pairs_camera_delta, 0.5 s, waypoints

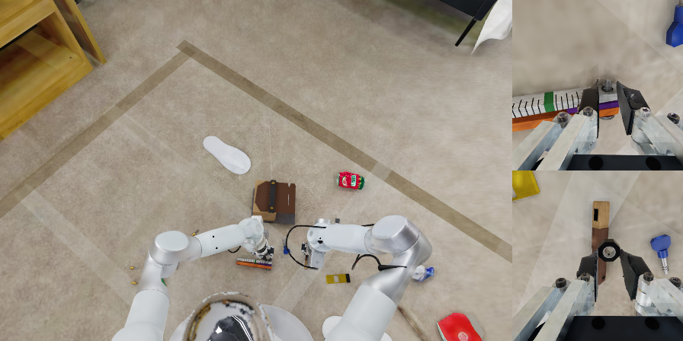R 220 351 1440, -3 42 91, -99 -15 4, 21. L 54 387 1494, 26 57 78, 96 -4 -28, 18. Camera 1531, 2 -43 -90

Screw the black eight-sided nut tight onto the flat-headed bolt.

R: position x=+0 y=+0 z=+0 grip=-21 | L: position x=+0 y=-1 z=+0 rotation rx=+0.1 ry=+0.2 rz=+0.1 grip=-9
